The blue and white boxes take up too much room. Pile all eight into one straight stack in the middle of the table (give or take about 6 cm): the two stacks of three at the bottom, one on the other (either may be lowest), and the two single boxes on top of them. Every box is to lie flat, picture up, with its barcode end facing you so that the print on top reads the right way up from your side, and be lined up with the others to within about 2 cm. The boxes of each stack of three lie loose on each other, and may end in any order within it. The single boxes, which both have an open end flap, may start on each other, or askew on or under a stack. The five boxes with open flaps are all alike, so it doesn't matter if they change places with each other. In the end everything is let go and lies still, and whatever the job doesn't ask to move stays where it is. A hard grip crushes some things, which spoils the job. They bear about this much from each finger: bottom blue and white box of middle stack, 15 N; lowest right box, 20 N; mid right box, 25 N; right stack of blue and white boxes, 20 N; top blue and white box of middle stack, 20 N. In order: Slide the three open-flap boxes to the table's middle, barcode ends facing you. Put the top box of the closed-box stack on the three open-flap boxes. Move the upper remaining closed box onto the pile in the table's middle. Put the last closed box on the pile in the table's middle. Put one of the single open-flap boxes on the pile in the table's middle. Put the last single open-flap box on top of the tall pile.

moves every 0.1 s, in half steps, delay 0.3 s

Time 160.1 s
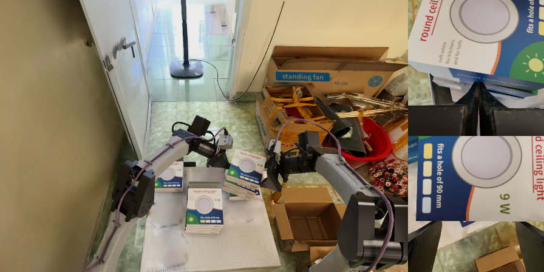C548 R559675360423559526535504594086 L532679371589539478479494402000

R465408512519490514500 L535392463507514485500
R465414512519490514500 L537404462506514484500
R465422510521490512500 L538420459503516483500
R464422511521490512500 L538434459503516483500
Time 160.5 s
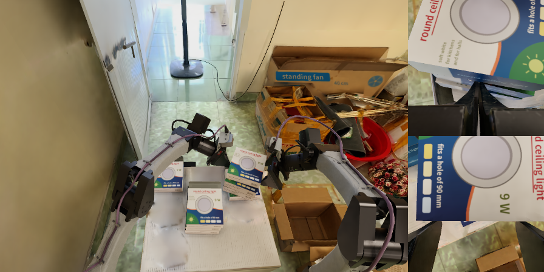C548 R559671361423559526535505594086 L532676372589540479480494402000

R464426511522490514500 L538438459503516483500
R464428511522490514500 L538442459501516484500
R464432511522490514500 L538446459501516484500
R464432511522490514500 L538446459501516484500
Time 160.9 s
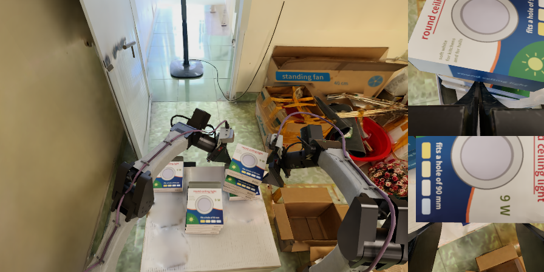C548 R560668361423559526535505593086 L533671372589540480480495402000

R464432511522490514500 L538452459501516484500
R464432511522490514500 L538452459501516484500
R464432511524490513500 L538452459501516484500
R464432511524490513500 L538452459501516484500
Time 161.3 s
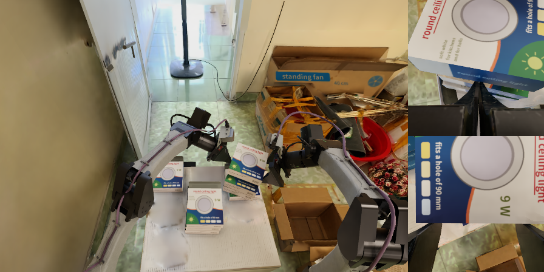C548 R560668361423559526535505593086 L533670372590540480480495402000

R464432511522490514500 L538452459501516484500
R464432511522490514500 L538452459501516484500
R464432511522490514500 L536452461501516484500
R465426512527490511500 L532442466507512483500
R466420514531492510500 L528432471514510481500
R463422506528490509500 L525434466515508480500
R457428498527488511500 L521432461516506481500
R454440493521486510500 L516428457516504481500
R455452487518484509500 L513424459517502483500
R451452485518482509500 L506422457517500486500
R447450483520480511500 L503418454516498489500
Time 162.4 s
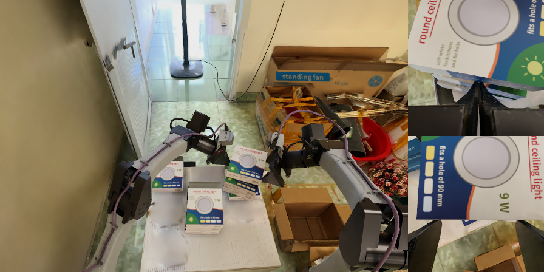C548 R559665360423558527534502594086 L532673370590539481481495402000

R439448479520478511500 L494416453518494490500
R434450475521476512500 L487416450519492492500
R429454474518476512500 L484420448517492493500
R427458472518478512500 L481422448517492493500
